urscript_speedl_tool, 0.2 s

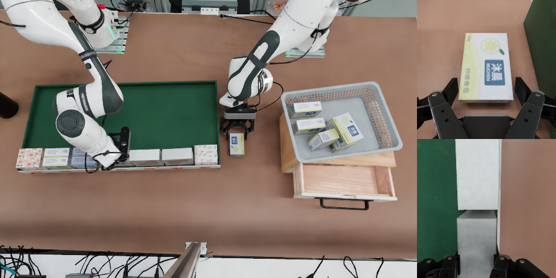R -363 928 236, -2 100 1, 3 1 -100, 40. L 121 1051 350, 0 72 -69, -100 0 0, 80. Camera 1071, 0 95 32, 100 0 0

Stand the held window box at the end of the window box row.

speedl(in_tool([0.000, 0.000, 0.000, 0.00, 0.00, 0.00]), a=5) # right
rq_move(232) # right
speedl(in_tool([0.000, 0.006, 0.007, 0.00, 0.00, 0.00]), a=5) # left
rq_move(35) # left
